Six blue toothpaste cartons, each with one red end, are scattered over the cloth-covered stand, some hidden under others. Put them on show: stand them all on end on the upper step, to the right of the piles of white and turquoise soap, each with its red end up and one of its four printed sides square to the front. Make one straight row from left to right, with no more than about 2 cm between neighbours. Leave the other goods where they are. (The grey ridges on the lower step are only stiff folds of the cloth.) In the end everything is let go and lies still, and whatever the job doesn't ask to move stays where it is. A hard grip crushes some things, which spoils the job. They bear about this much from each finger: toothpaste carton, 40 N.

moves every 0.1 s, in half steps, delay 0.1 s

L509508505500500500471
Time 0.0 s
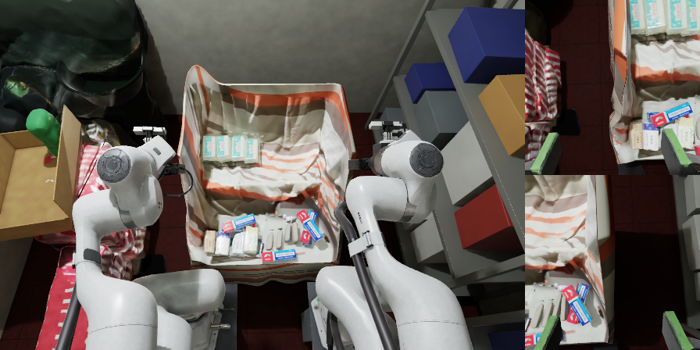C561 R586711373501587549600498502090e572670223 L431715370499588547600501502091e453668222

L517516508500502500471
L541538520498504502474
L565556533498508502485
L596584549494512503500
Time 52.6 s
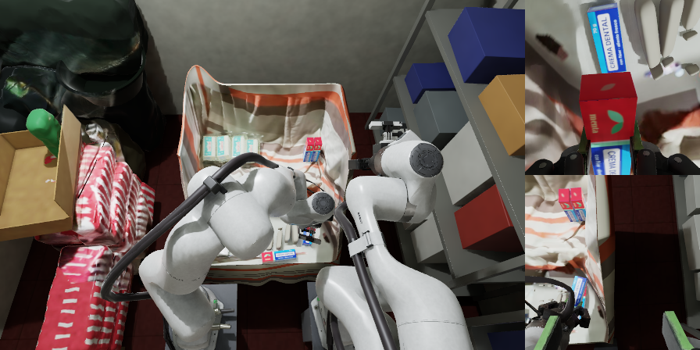C561 R586711373501587549600498502090e572670223 L558802369510597523403504526036e485659314

L434394578467482478490
L438408579462478477490
L443420595452468474490
L449424614443460472490
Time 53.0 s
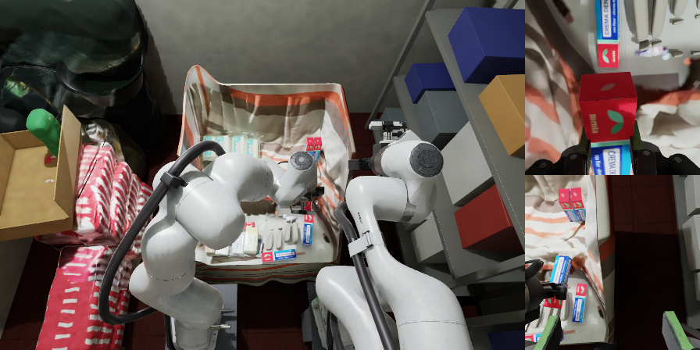C561 R586711373501587549600498502090e572670223 L550787382520598507402520510036e470653316

L459436625437448468490
L472450631433442467490e435556610
L483472626430434465490e436574622
L493486620429426466490
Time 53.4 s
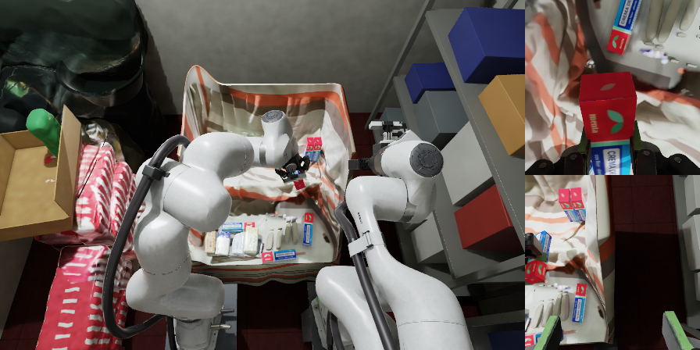C561 R586711373501587549600498502090e572670223 L541777399535593486408531475036e462656324

L502498613430420463490
L509502606432416463490
L513504595434416459490
L515504589435416457490
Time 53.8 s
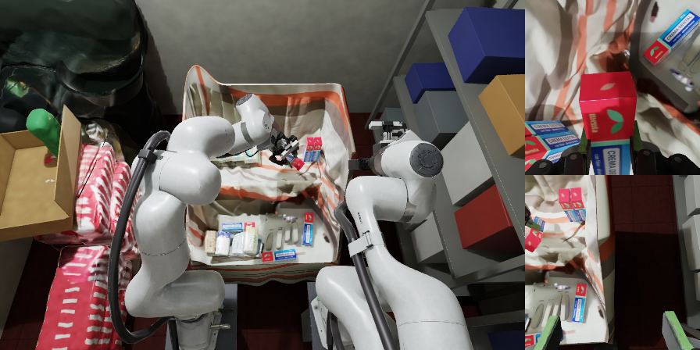C561 R586711373501587549600498502090e572670223 L539777415559577476434530431036e454666339

L514506583438420450490
L514510583440422446490
L516516583444430443490
L518524584447436441490
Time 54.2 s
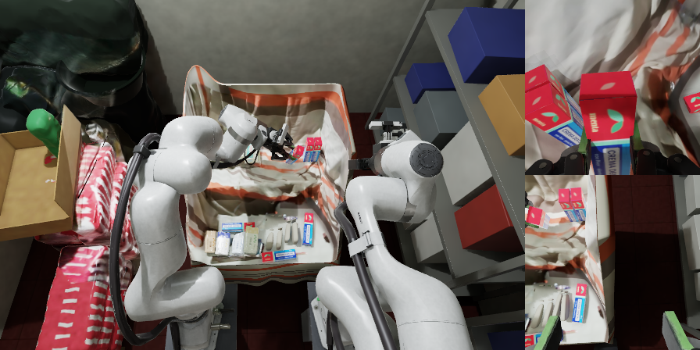C561 R586711373501587549600498502090e572670223 L542779425584552485473516405036e446676347

L524536582464456457490
L530546581478474473490
L530544567492486487490
L528534553497492492490
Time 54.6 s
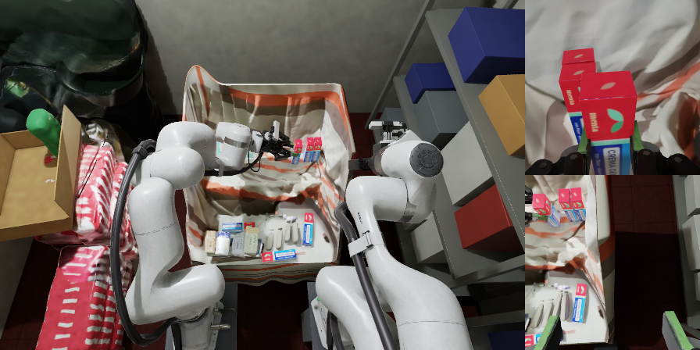C561 R586711373501587549600498502090e572670223 L545785433595532496495501400036e441689355

L521522537498494498490
L514514526
L505506522
L499502518
